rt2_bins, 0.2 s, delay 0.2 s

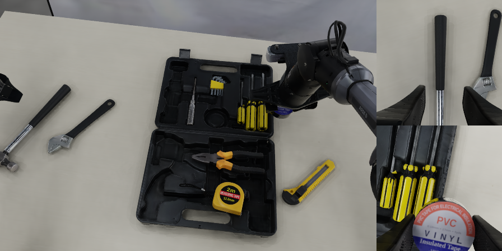R 465 -126 85, 26 7 -96, 22 -97 -1, 52. L 380 443 121, 28 -29 -91, -36 -92 18, 37. Camera -7 -2 715, 52 9 -85, 17 -99 0

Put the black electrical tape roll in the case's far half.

0 130 135 121 128 130 129 226 128 128 128 128 128 128 158
